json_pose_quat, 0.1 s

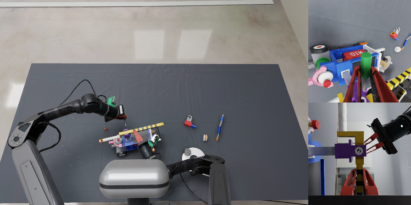R 391 39 224, 88 47 2, -1 -2 100, 12. L 468 96 230, 7 -51 -86, 15 -85 51, 12. Camera 65 -30 1208, 45 -3 -89, -3 -100 2
{"right": {"position": [0.391, 0.039, 0.224], "rotation": [0.363, 0.362, 0.601, 0.613], "gripper": 0.012}, "left": {"position": [0.468, 0.096, 0.230], "rotation": [0.264, 0.961, 0.085, 0.015], "gripper": 0.012}}

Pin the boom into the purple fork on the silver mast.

{"right": {"rotation": [0.363, 0.363, 0.601, 0.613], "gripper": 0.000}, "left": {"position": [0.465, 0.097, 0.230], "rotation": [0.264, 0.961, 0.086, 0.011], "gripper": 0.000}}
